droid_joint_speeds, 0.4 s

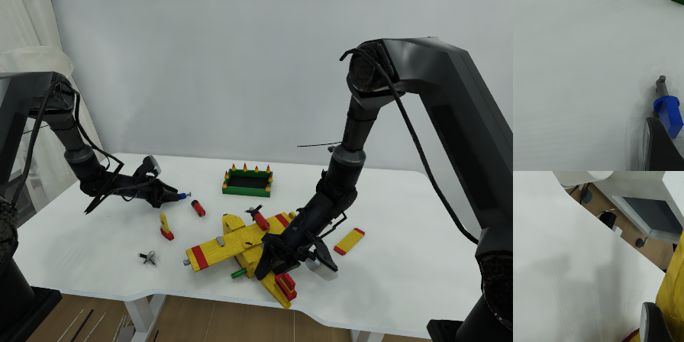R joints 25 140 -54 76 47 99, 180 -39 43, -40 58 -71, -41 58 71, 30. L joints 18 149 -71 77 -54 -14, 449 260 25, 51 -67 -53, -81 -59 -4, 23. Camera -175 -57 511, 85 9 -52, 11 -99 0

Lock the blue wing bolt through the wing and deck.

[0.00, 0.00, 0.00, 0.00, 0.00, 0.00, 1.00, -0.06, 0.05, -0.06, -0.05, 0.02, -0.01, 0.77]
